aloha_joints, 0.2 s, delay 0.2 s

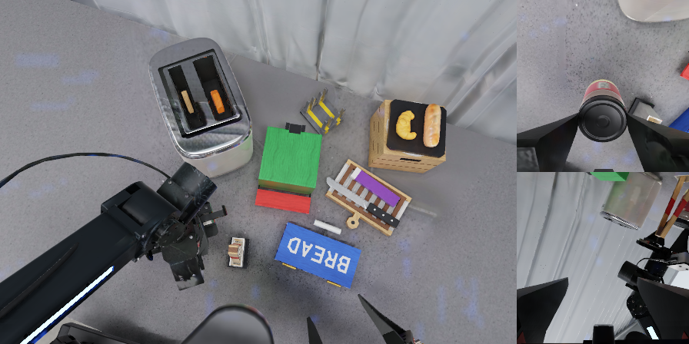R joints 11 9 6 -1 -29 -26, 208 -125 270, 76 65 -9, -62 68 -39, 81. L joints -22 93 61 -55 -2 126, 268 154 139, 2 1 -100, 54 -84 0, 54. Camera 245 5 797, 25 7 -97, 27 -96 0
[-0.378, 1.630, 1.058, -0.954, -0.033, 2.191, 0.65, 0.191, 0.149, 0.101, -0.019, -0.510, -0.460, 0.98]

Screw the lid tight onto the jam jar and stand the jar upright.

[-0.399, 1.638, 1.019, -0.905, -0.030, 2.135, 0.15, 0.212, 0.144, 0.104, -0.065, -0.492, -0.472, 0.98]
